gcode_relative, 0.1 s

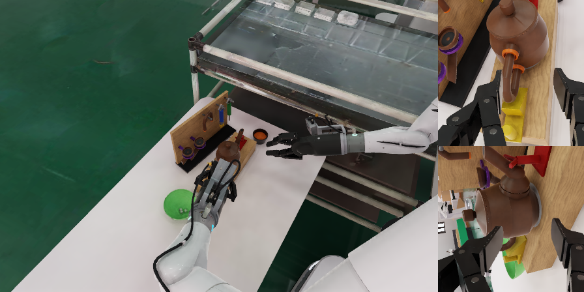R 402 -81 125, 82 46 -35, -30 -17 -94, 44. L 440 123 175, 40 -75 -52, -92 -33 -23, 44. Camera 135 486 928, 40 -46 -79, -75 -66 0

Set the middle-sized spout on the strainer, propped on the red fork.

T1 G91 G1 X0.0 Y0.0 Z0.0 A0.0 B0.0 C0.0 S44.5
T2 G91 G1 X-0.7 Y3.6 Z-0.3 A-0.5 B-0.1 C0.6 S44.6
